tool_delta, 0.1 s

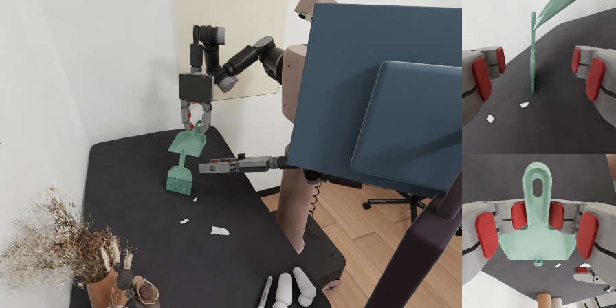R -157 611 1064, -5 99 -14, 94 0 -34, 23. L -99 669 893, -96 21 21, 28 47 84, 106. Camera 784, 0 56 83, 100 0 0

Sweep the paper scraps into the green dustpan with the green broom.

R500500500500500500499 L497500500500500501500
